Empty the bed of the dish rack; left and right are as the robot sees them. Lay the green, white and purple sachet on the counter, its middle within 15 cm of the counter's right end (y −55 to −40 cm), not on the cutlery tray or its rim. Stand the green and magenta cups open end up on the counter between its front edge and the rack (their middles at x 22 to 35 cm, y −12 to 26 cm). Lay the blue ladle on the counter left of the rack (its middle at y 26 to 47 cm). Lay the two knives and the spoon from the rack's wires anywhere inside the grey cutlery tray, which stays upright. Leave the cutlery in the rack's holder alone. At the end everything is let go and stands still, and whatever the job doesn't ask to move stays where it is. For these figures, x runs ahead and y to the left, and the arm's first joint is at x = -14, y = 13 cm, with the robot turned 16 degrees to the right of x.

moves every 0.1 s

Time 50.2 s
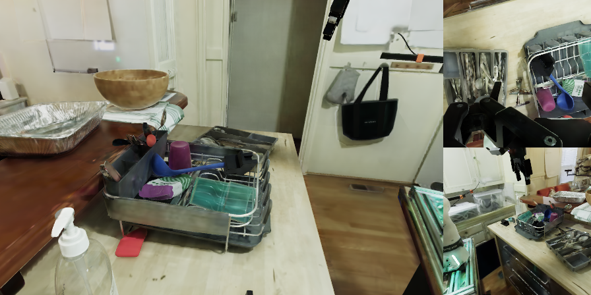C525 R569504425475597494464485408084e677443350

R484518486501498502500
R469535471501496504500
R454551458501494506500
R448559451501494507500
R447560451501495507500
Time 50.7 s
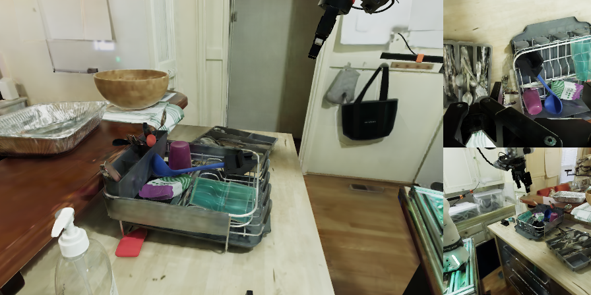C525 R557518413472596494472485405084e674442351

R448559452501495508500
R448558453501495508500
R449558454501495508500
R448558454502495508500
R448558455502494508500
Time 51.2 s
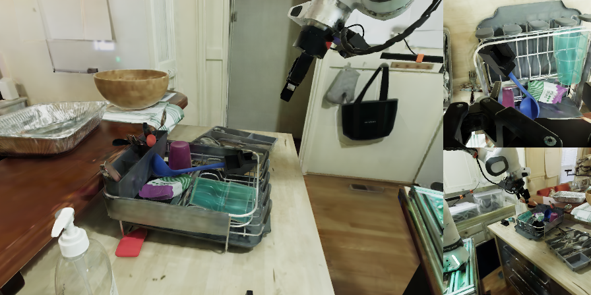C525 R538540394463593493480484403084e663440355

R447559456502493507500
R447560458502493507500
R446560459503493507500
R444561460504493507500
R442560460504493507500
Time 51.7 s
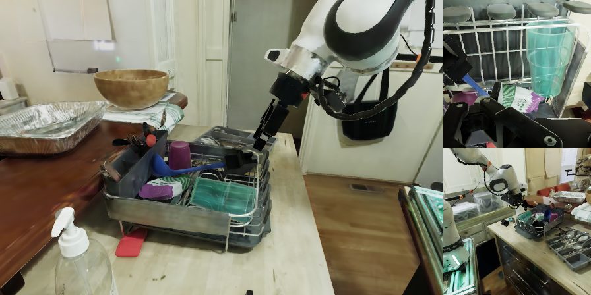C525 R521562375456589490489483402084e640441356

R439560461504493507500
R452543476504495505500
R466527491504497503500
R479511503503498502500
R487499506502499502500
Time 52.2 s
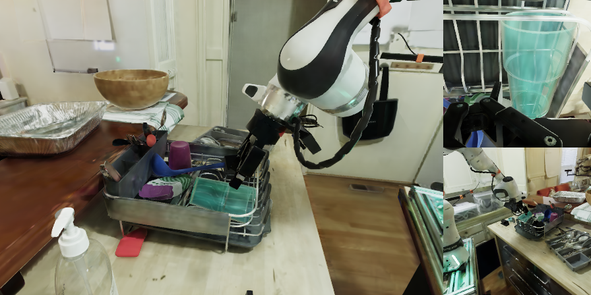C525 R509577366454588490495486401084e620447352

R491494505
R494494505
R496496505
R499498504
R500500502
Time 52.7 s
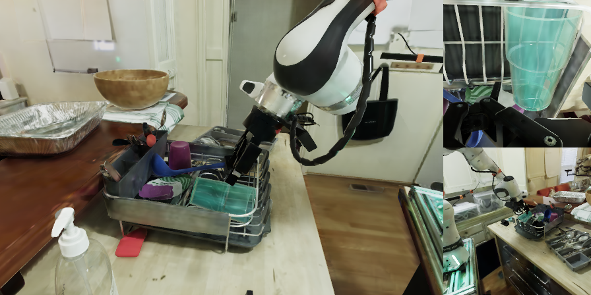C525 R507575367452587490495486401084e619447352

hold
hold
hold
R491512498500500501500
R483524497500500502500
R475535496
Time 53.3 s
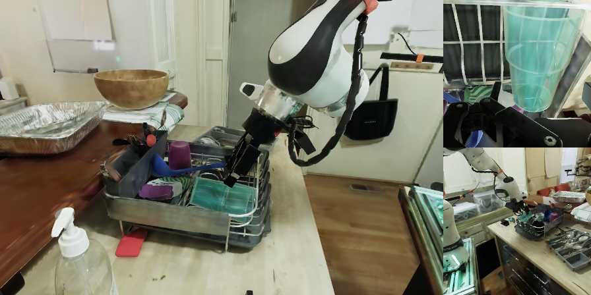C525 R506576367451587490495486401084e618448352

R470542496501499502500
R470541497
R472537498
R479524499
R485513500
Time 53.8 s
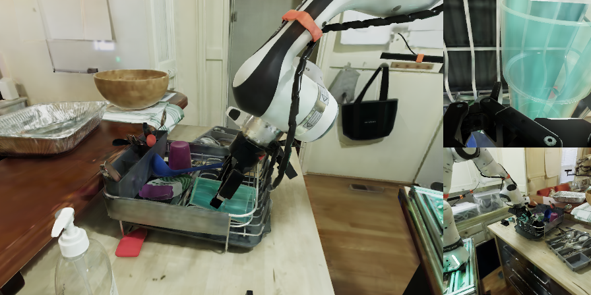C525 R499589365450586490497486401084e605457353

R490505500
R494500499
R496499499
R498500499
hold
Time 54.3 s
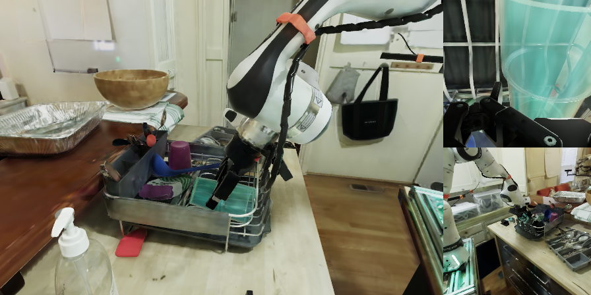C525 R497590365450586490496487401084e603458353

hold
R500502500500500500460
R500501500500500500460
R500500500500500500460
R500500500500500500460
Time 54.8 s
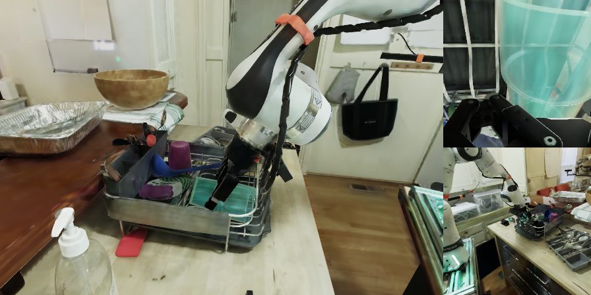C525 R497590365450586490496487401072e603458353

R500500500500500500460
R500500500500500500460
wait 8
R497486500
R495473501
R498457500495504497490
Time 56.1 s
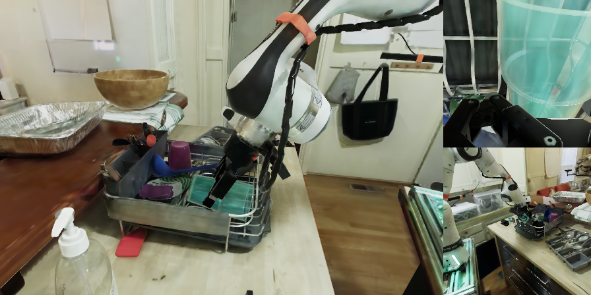C525 R495588366449586491496488401072e604457353

R504444497491507494490
R519437490483511489490
R534436486479514485490
R551448482474518481490
R563460479472520479490
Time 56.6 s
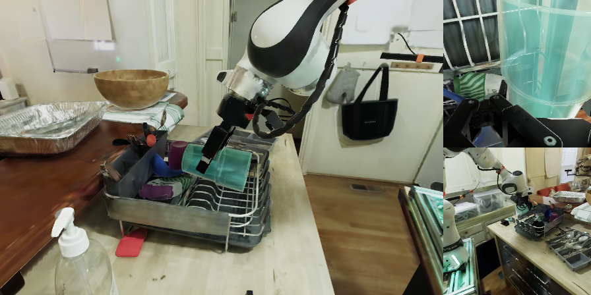C525 R495568365457588480480469407072e616449352

R573476475471521477490
R578487472470521475490
R580493470470522474490
R580494470470522474490
R580493470469523475490
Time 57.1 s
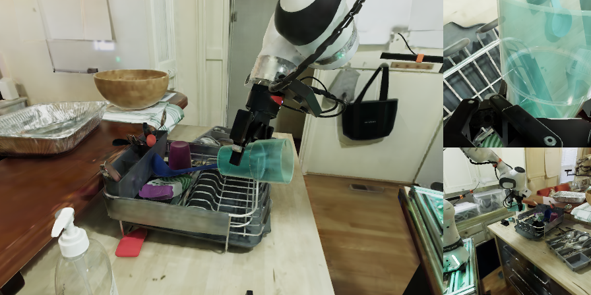C525 R514564358471587460451451428072e628444355

R579490470468523476490
R576490469468524476490
R574490469467524476490
R567496471467524476490
R561502473467523476490
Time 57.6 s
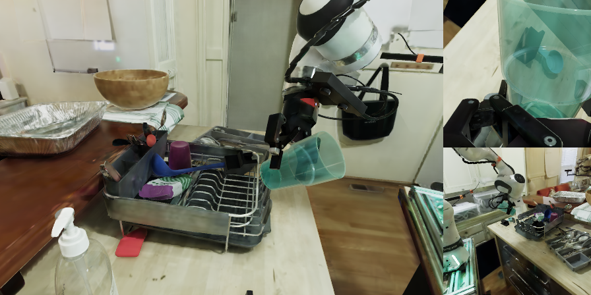C525 R536563350479574436422448466072e639441358

R549513478467523475490
R540521481467523475490
R528532486467523474490
R520541489467522473490
R515547492467522473490
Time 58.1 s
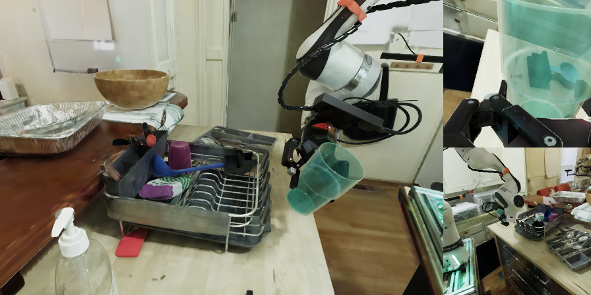C525 R548571346473552419407464508072e631444361

R512550494467521474490
R508553496471517477490
R504554497476513481490
R501556497483508486490
R499557495488503491490
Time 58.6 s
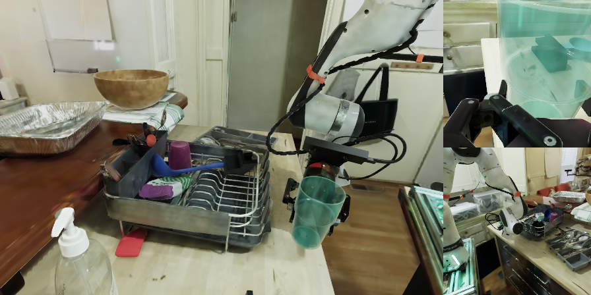C525 R551594346463534413407493537072e603459367

R499545494492500495490
R500532494493499496490
R501515495494499497490
R501502496495500498490
R504502497497500497490
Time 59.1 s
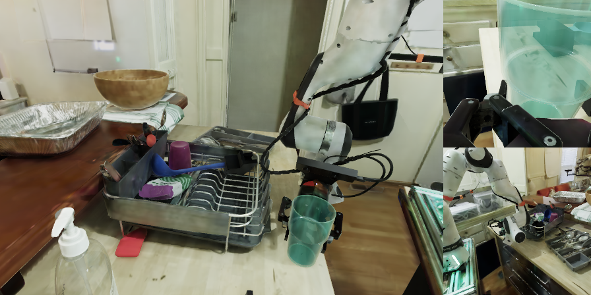C525 R549604345464531412407496537072e593470369

R504502497498500497490
R504502497498500497490
R505502497498500497490
R505502497498500497490
R505502497498500497490
R505502497498500497514
R505502497498500497513
R505501497498500497513
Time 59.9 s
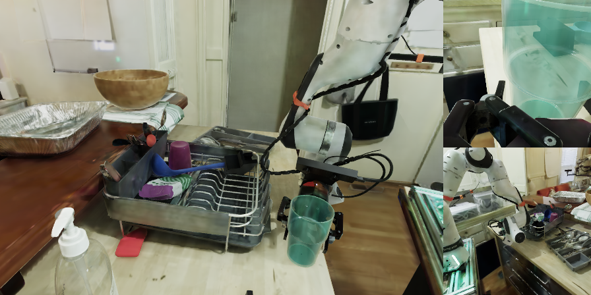C525 R550605345464531412407497537081e593470369

R504500497498500497507
R501497497
R499495498
R499494499
R499494500
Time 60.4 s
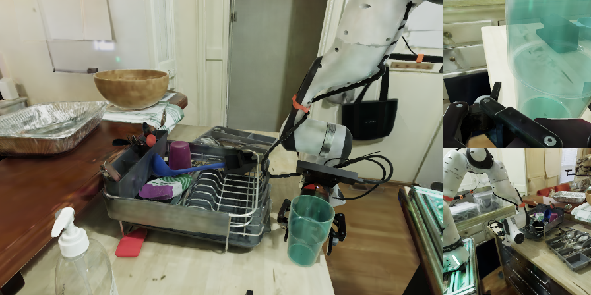C525 R551606344465531412407499537084e592471370

R500494500
R500495500
R500495500
R501496500
R501496500
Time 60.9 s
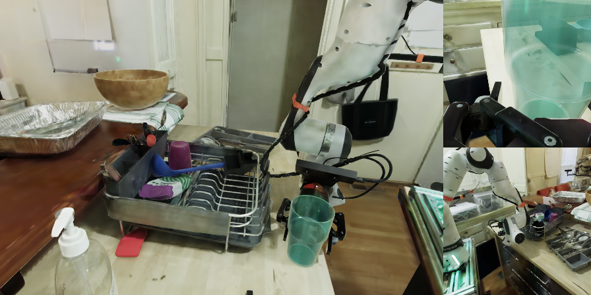C525 R550605344464530411407500537084e593471370

R502497500
R503498500
R503499500
R504500500
R503500500
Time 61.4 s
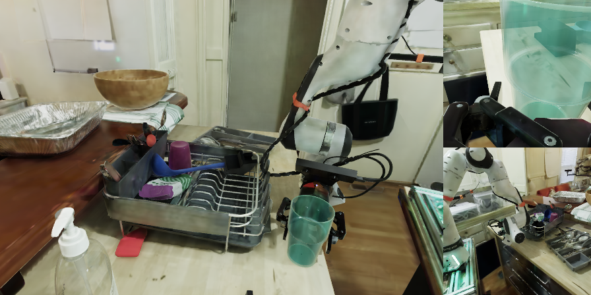C525 R550604344464530411407500537084e593471369

R503500500
R502500501
hold
hold
hold
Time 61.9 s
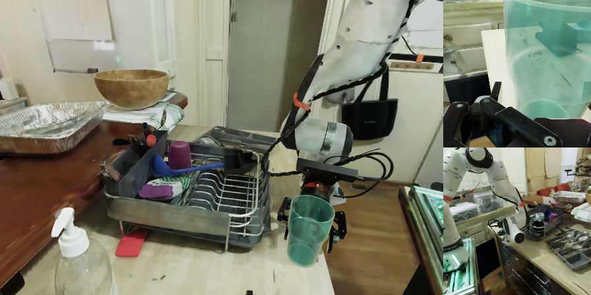C525 R551604344465530411407500537084e593470370

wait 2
R507495517
R514489534
R518476548503496502500
R519464556505493503500
R516446555512484505500
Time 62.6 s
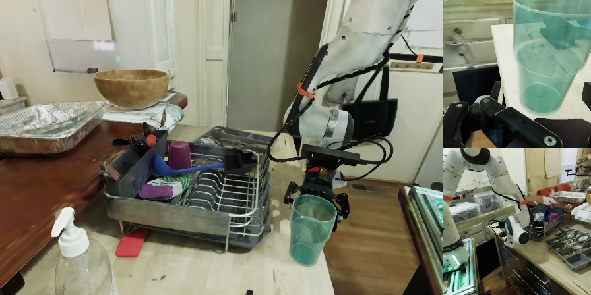C525 R558599358470533411405497531084e599466373

R514432552518477506500
R504430544522472507500
R495434538525469508500
R482452528527468508495
R473469522528467508495
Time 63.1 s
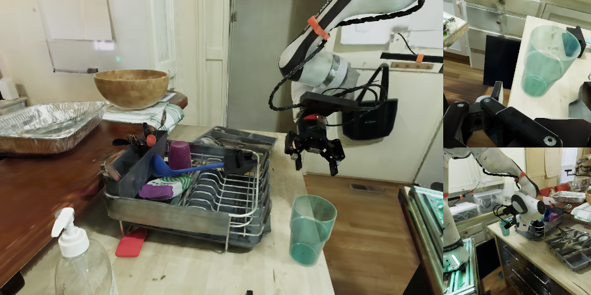C525 R561575375497555416402484493081e616451369

R466482518529466508493
R463489517529465508500
R461490517528465507494
R459489517528465508500
R459488518527465508493
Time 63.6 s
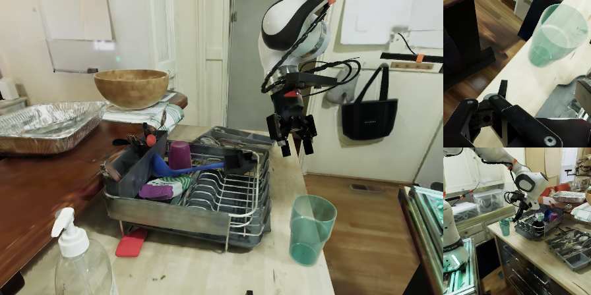C525 R552569382519579442414485451072e620448363

R458487518527464509500
R459487517526464509494
R459487516526463509500
R460493514525462509500
R460498513525462509500
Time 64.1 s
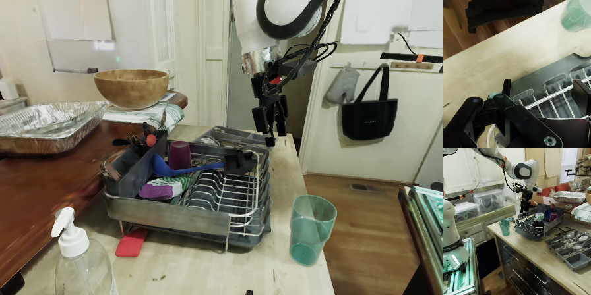C525 R539563391527595485444502417066e621447358

R461508510524461508500
R463516508524461508500
R466526506524461507500
R468532504524461507500
R468536503524462506500
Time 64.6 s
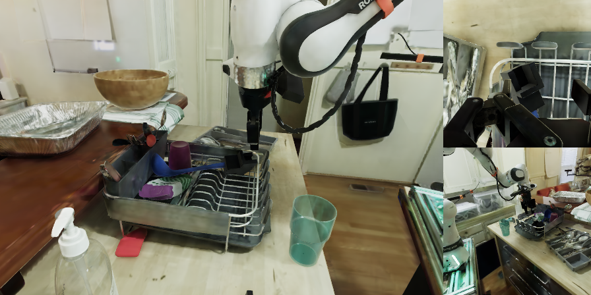C525 R525566399510594532489533406066e620447354

R468537503525463506500
R467538503525464506500
R466538504525464507500
R475530500517475504500
R484522496509485501500
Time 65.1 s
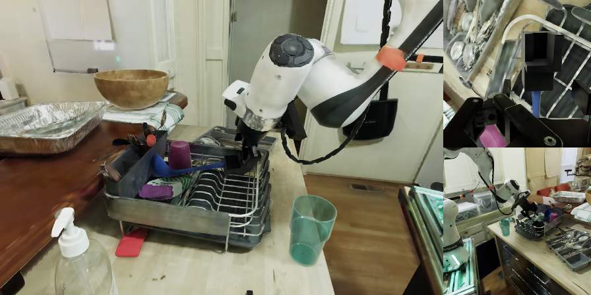C525 R516577402484580558520560423066e615450350

R489513494503493500500
R489506494501496500500
R490504495501497500500
R491504496501497500500
R492505496
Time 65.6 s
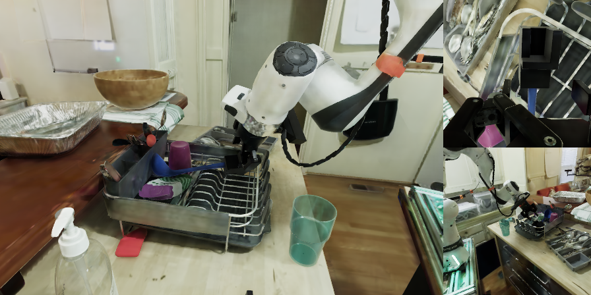C525 R515578401482579558523561424066e613451349

R494505498
R495504500
R497502501
hold
hold
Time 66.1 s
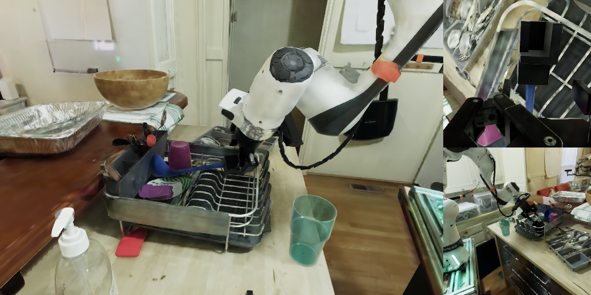C525 R513579401481579559524562425066e611452348

hold
R502499500
R502499499
R502499499
R502499499
R502499499
R502499499
R502499499
R502499499
R502499499
R502499499
R502499499
R502499499
R502500499
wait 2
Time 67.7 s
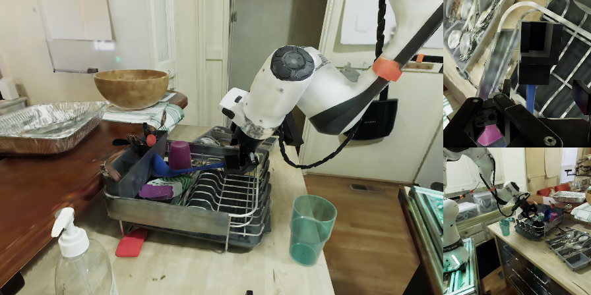C525 R514579401481579559524562425066e612452348

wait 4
R497511509
R495523518
R492532525
R489539531
R486538530
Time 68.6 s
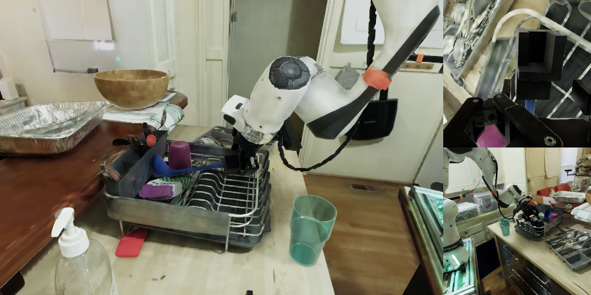C525 R515586406482580557524560424066e608455349

R483534528
R484524520
R485515514
R487508509
R488505507
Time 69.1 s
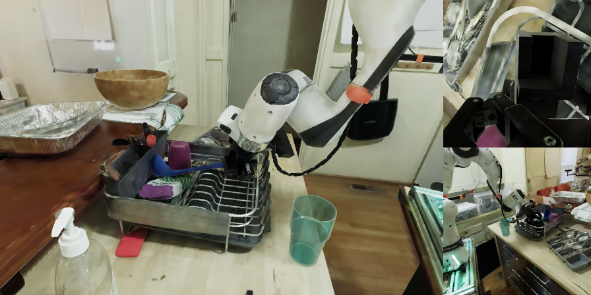C525 R513592410482580557524560424066e601460349

R490504507
R491504506
R492505506502500500460
R495504504501500500460
R497503503501500500460
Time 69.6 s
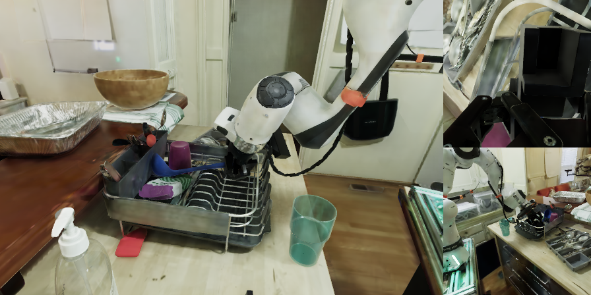C525 R511593411482579559524561425054e599461348

R499501501500500500460
R501501499500500500460
R501501499499500500460
R501501499499500500460
R501501499
R501501499
R501501499
R501501499
R501501499
R501501499
R501501499
R501501499
R501501499
R501501499
R501501499
R501501499
R503486497502500493490
R504471496504500486490
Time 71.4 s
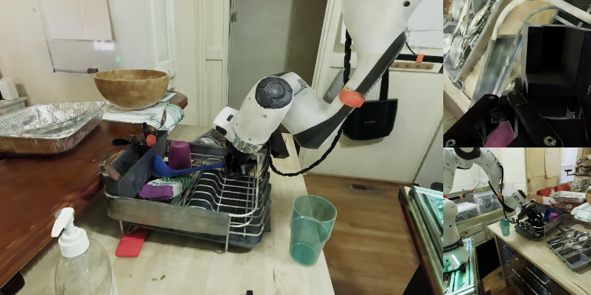C525 R510592412483578560525562426044e599461348

R505456494506500480490
R506445491506500477490
R512440487504500479490
R516440484502500483490
R526440475498501489490
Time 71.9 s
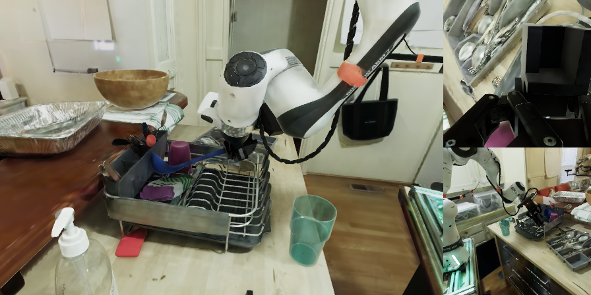C525 R511577411499575566537562431044e605457348

R534439467494502493490
R538442448487506497490
R540446433480509500490
R531460414473512502490
R522473402469513503490
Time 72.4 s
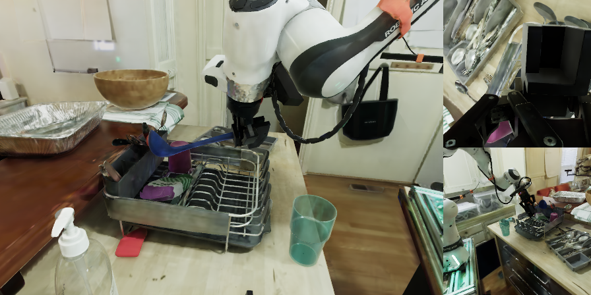C525 R516560392503585552527550417044e619448350

R510487396468513503490
R502496395469512503490
R492504398473511502490
R483507400477509501490
R473511401480509501490
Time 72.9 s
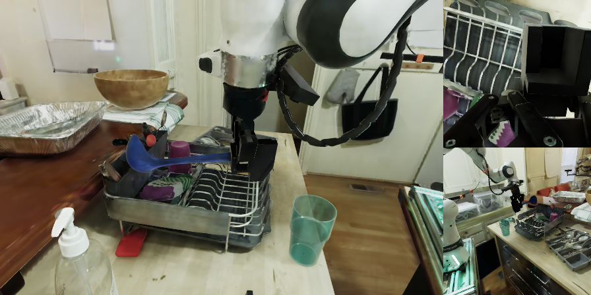C525 R514560360501598522512521403044e622446348

R467515401482509501490
R465524411484508501490
R466531421486506501490
R473544444490504500490
R479554463493503499490
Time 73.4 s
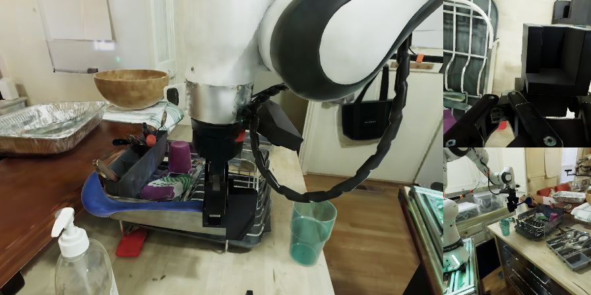C525 R501571330499600503502503400044e609454341

R484562479495502499490
R487566487496501499490
R489567490497500498490
R489565491497499498490
R492551489497499498490
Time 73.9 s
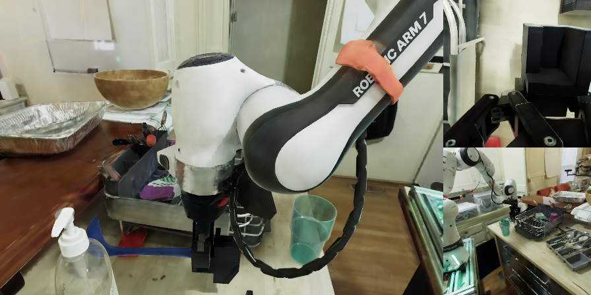C525 R497597329499600503499503400044e597466337

R494536488496498499490
R497517487496498499490
R499503487496498499490
R503499487496498498490
R504499487496498498490
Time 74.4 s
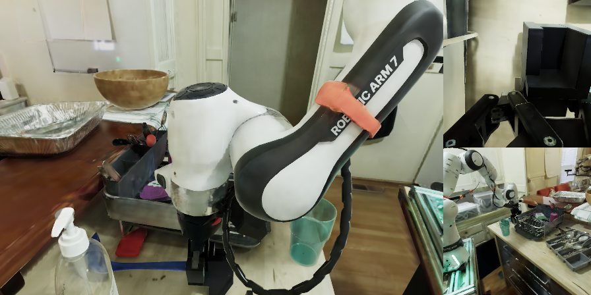C525 R495604329498600503499503400044e592471336

R504499487496498498490
R504499487496498498490
R504499490497498498514
R504499493498498498514
R503499497499499498514
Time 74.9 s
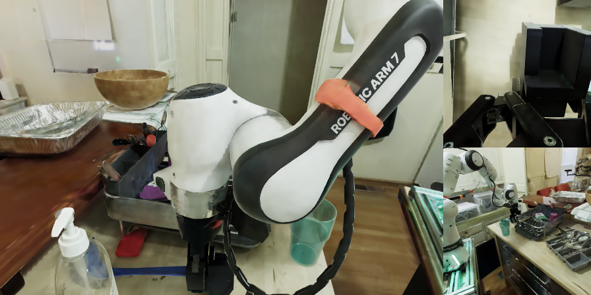C525 R495604326499600500501500400054e592471336

R503499500500499498508
R502499502
R501499502
hold
hold
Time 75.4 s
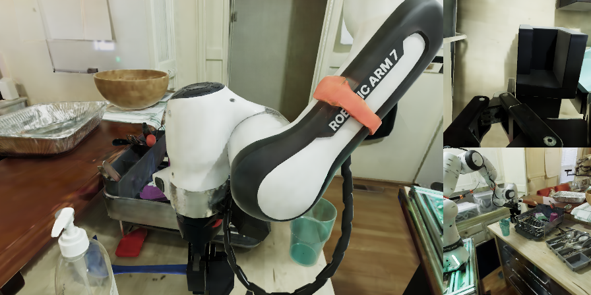C525 R496604326500600500501500400057e592471336

hold
hold
hold
R500500502500500500527
R500500504500500500527
R500500505500500500524
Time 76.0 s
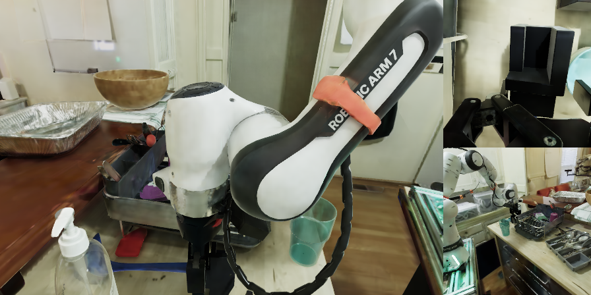C525 R496604326500600500501500400073e592471336

R500500506500500500515
R501500506500500500506
R501500505
R501500504
R501500503
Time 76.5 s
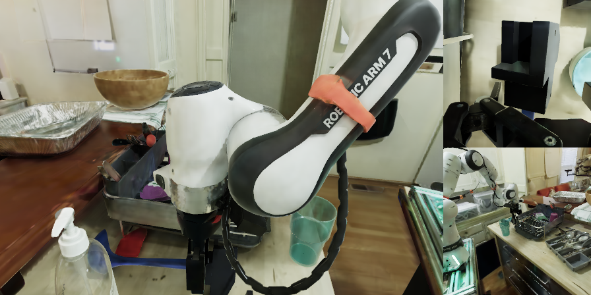C525 R495604328500600500501500400084e592471337

R501500502
R501500502
R501500502
R501500501
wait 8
R502476500
R503452500
R504430500
R506416501
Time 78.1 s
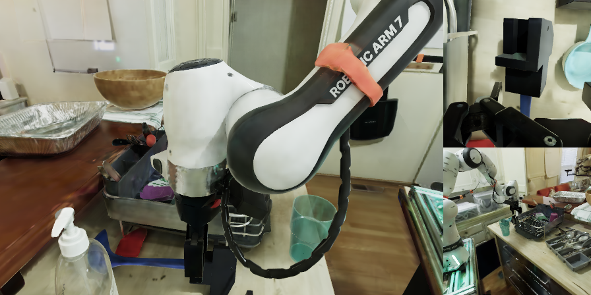C525 R495597328500600498501498400084e595468338

R506419514503504504500
R506428527506508506500
R506448553510517512495
R505464572513524517495
R502475585514529522494
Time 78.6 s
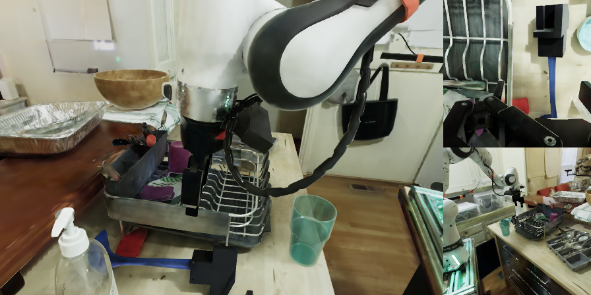C525 R493571344488599507485505401079e608455342

R501480588514530525500
R498484585513530525495
R495486581512530526500
R487493577511529525500
R481499575511528525500
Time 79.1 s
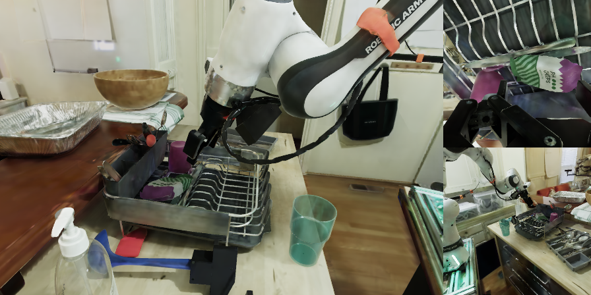C525 R491566379468589533447512416074e611453344

R471509573511526524500
R462517573512525524500
R455523573513524523500
R447524575515523523500
R454517550512515517500
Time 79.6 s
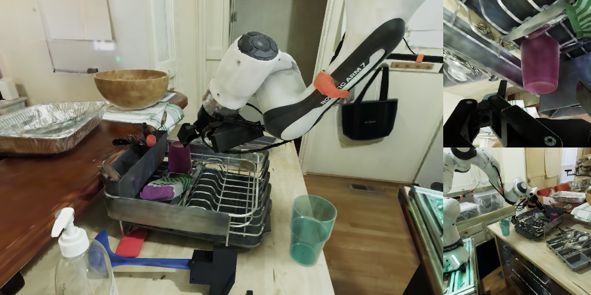C525 R484572409462575554420503440074e598465337

R462509526509507512500
R471502505505502507500
R478495497503500506500
R483492495502500505500
R487492495501500504500
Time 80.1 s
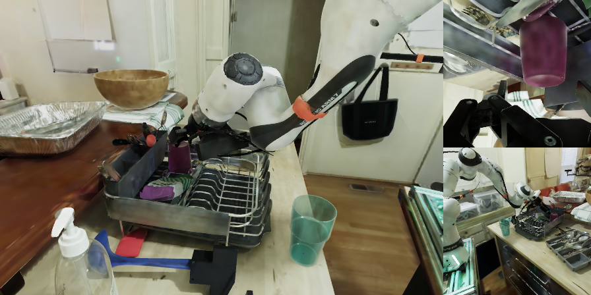C525 R477574414460569560417502444074e591474333

R490496495
R494500497
R498502499
R500502501
hold
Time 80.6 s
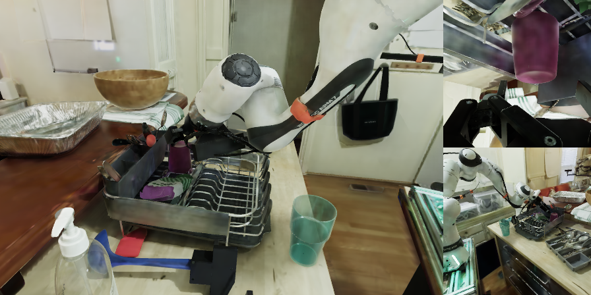C525 R475574413459568561417500444074e590475332

hold
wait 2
R495509507
R489518515
R484525521
R480530524
